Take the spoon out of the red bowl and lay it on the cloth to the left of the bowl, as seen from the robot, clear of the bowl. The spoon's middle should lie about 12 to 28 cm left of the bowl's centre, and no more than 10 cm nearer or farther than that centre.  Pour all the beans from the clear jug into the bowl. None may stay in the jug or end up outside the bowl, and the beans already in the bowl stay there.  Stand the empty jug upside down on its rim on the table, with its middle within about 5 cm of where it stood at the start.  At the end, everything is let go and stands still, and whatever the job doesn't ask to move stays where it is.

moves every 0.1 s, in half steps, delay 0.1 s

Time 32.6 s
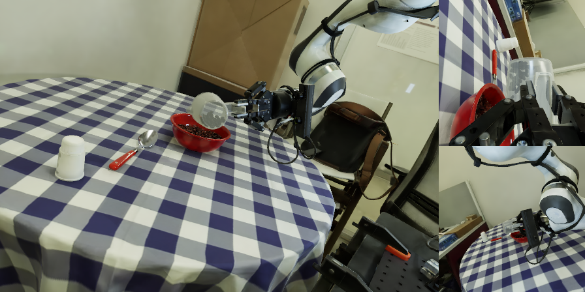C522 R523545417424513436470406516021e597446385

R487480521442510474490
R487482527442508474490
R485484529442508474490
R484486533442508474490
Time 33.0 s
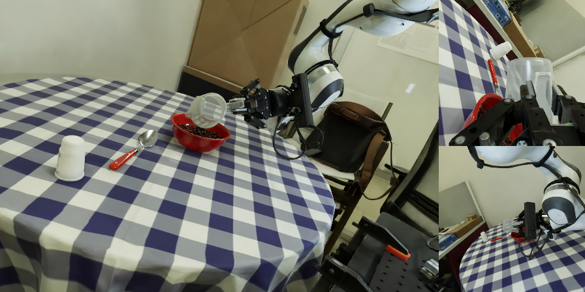C522 R521543419424508436458418539021e596449386

R482488536442506472490
R480488538444506471490
R478490538444504469490
R477488541446504469490
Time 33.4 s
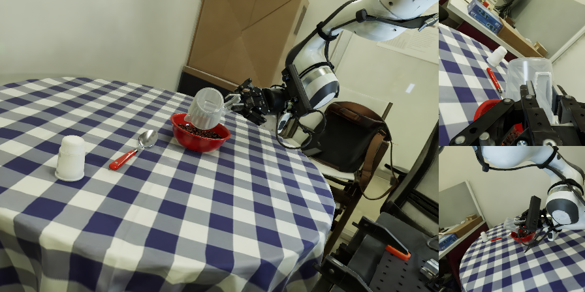C522 R518542423423504436448437558021e596453387

R475488539446504469490
R473488539447504467490
R472488536450502468490
R476488527459502477490
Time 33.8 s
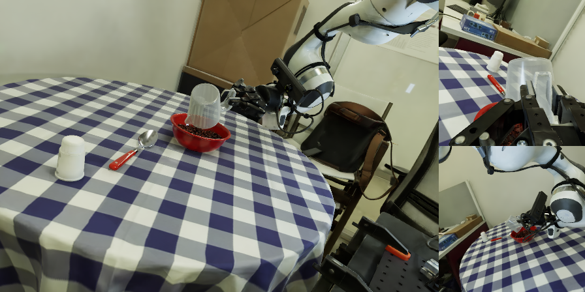C522 R516542427423503437441459570021e595457388

R478490522464502480490
R479492520466502482490
R481492520466502482490
R483492519471502485490
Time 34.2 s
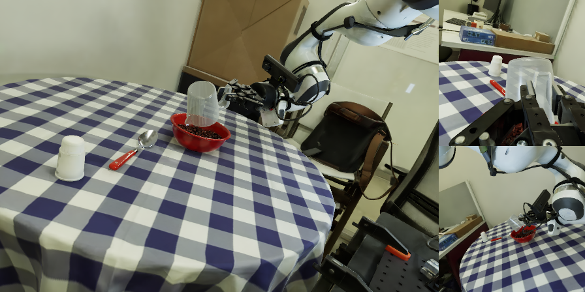C522 R513541430423503436437480575021e594460389

R483494519471502485490
R483494519469502483490
R484494515474502489490
R488494510481502493490
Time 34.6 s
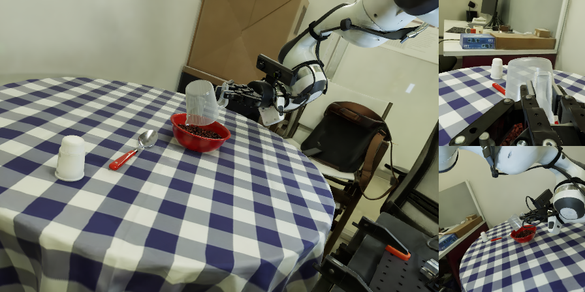C522 R512541432423503436436493577021e594462390

R491494508485502497490
R493492505488502500490
R495490505490502500490
R495490505490502502490
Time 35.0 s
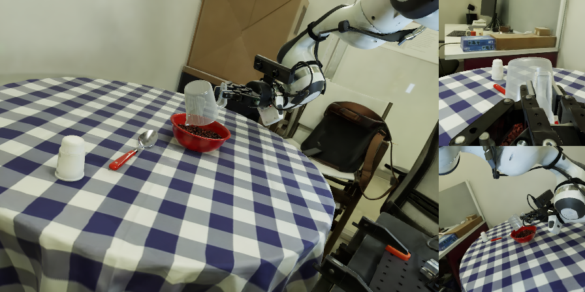C522 R511541433423502436436498577021e594463390

R496494503492502501490
R498498502
hold
hold
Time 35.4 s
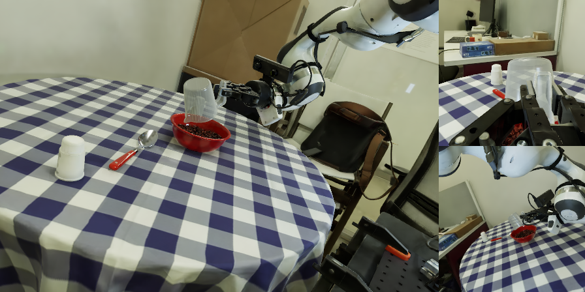C522 R510541433423500437437500577021e594464390

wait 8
R515482503502500498490
R530468507
R555460514505500495490
R577458519507500493490
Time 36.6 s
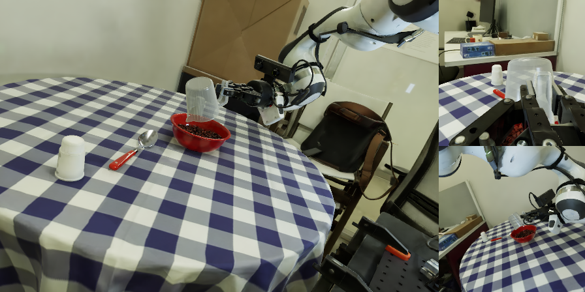C522 R512539434423500437437500577021e594464390

R580464516506500491490
R587476511506500489490
R591486506504500489490
R592492504504498489490
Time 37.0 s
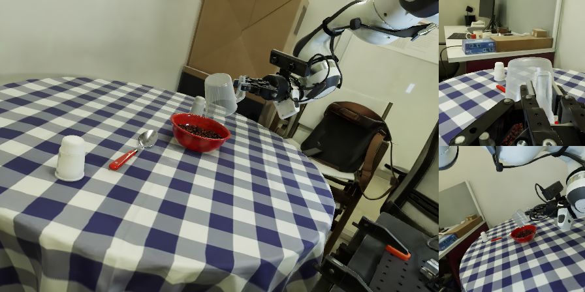C522 R523535440422504438438499578021e599460390

R594508503506498489490
R592522504508498490490
R588532504508498490490
R569554500509496494490
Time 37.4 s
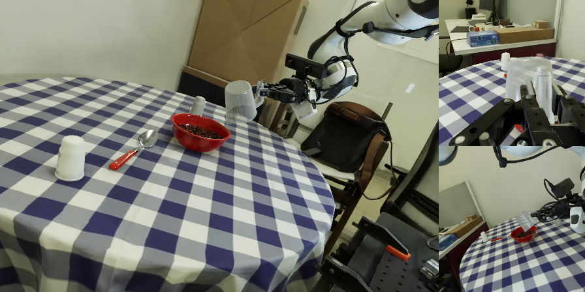C522 R537536443422509438438502579021e603459391

R550574495507496495490
R531576492506494497490
R515582491506494499490
R505582495508494499490
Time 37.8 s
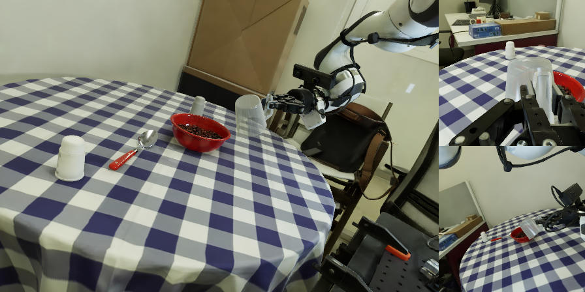C522 R544542443422511439439503579021e606461392

R508574501511496496490
R514568510513496494490
R519560517516496489490
R526554522520496484490
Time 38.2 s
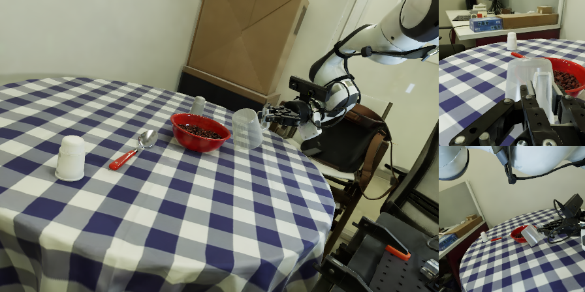C522 R545552442422512438438503579021e606468393

R529554525521496482490
R529556523523496480490
R529564523524496477490
R526572520524496477490
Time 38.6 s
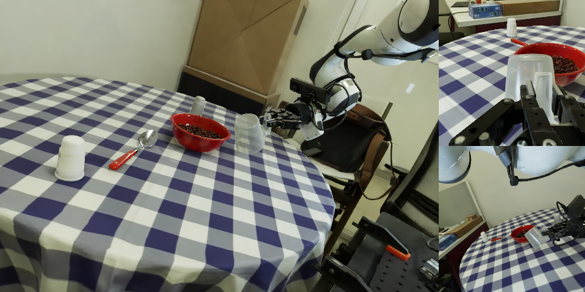C522 R548556445423519439438503579021e606469394

R519564515521496482490
R516562511521496482490
R514560510519496482490
R512560508519494482490
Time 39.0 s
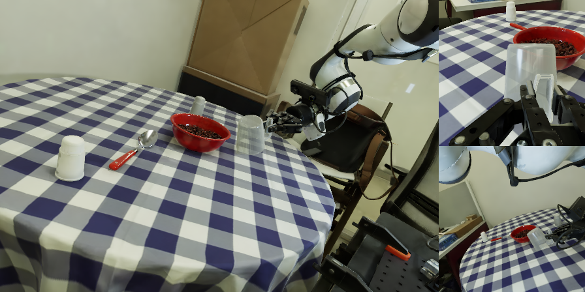C522 R551561447425528441439502579021e606469393

R509556506518494485490
R509554504518494487490
R509554504516496487490
R509556504516496487490
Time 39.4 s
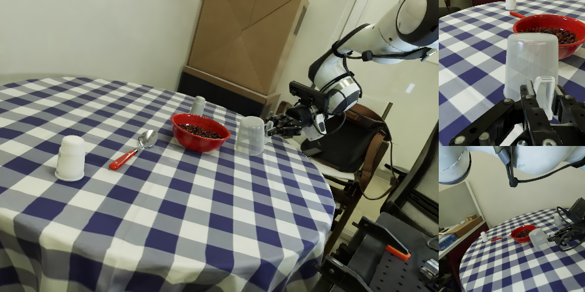C522 R552564449426533441438502579021e605469393

R509554503516496487490
R508548501514494487490
R506542499512494490490
R504536497513494492490
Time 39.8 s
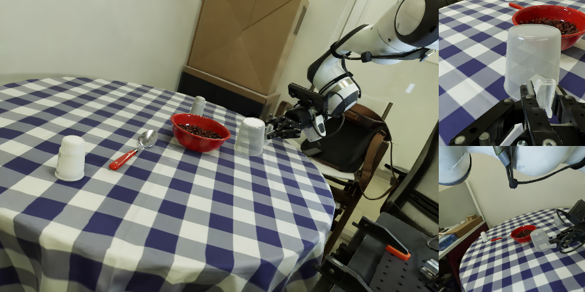C522 R553566449427536442439502579021e604469393

R504534497511496492490
R506534497511496492490
R506532497511496492490
R503528495509496494490
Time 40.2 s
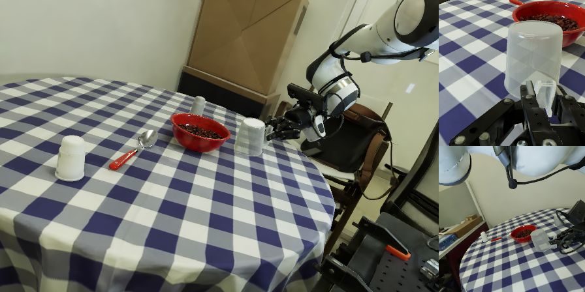C522 R553567450428538442438502579021e604469393

R501518496506498497490
R501510494
R503502495
R504498497
